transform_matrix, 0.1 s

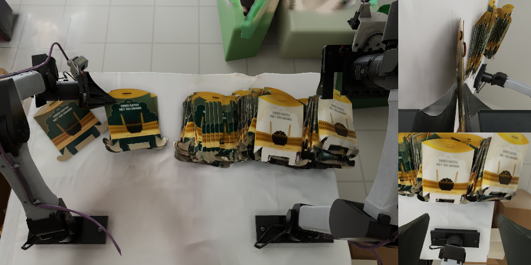R 274 -346 325, 49 2 -87, 3 -100 -1, 87. L 378 221 59, 23 -90 -37, 10 -35 93, 8. Camera -32 -33 898, 34 -2 -94, 0 -100 2
right matrix: 0.872 0.032 0.489 0.274 0.023 -0.999 0.025 -0.346 0.490 -0.010 -0.872 0.325; gripper: 0.087
left matrix: 0.968 0.104 0.227 0.378 0.249 -0.351 -0.902 0.221 -0.014 0.930 -0.366 0.059; gripper: 0.008

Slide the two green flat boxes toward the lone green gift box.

right matrix: 0.871 0.032 0.489 0.274 0.023 -0.999 0.025 -0.346 0.490 -0.010 -0.872 0.325
left matrix: 0.968 0.102 0.227 0.378 0.249 -0.350 -0.903 0.222 -0.013 0.931 -0.364 0.059; gripper: 0.000
